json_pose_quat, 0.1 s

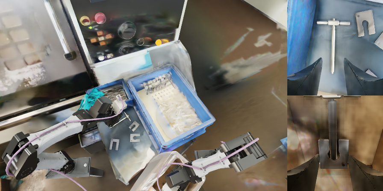R -79 -192 42, -18 16 -97, 76 65 -3, 50. L 228 144 186, 34 -53 -78, -84 -54 0, 37. Camera -96 4 1068, 46 -2 -89, -6 -100 0
{"right": {"position": [-0.079, -0.192, 0.042], "rotation": [0.116, -0.416, -0.901, -0.037], "gripper": 0.050}, "left": {"position": [0.228, 0.144, 0.186], "rotation": [0.158, 0.827, -0.454, 0.291], "gripper": 0.037}}

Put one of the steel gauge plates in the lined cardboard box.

{"right": {"position": [-0.081, -0.183, 0.043], "rotation": [0.119, -0.422, -0.897, -0.046], "gripper": 0.007}, "left": {"rotation": [0.159, 0.827, -0.454, 0.291], "gripper": 0.036}}
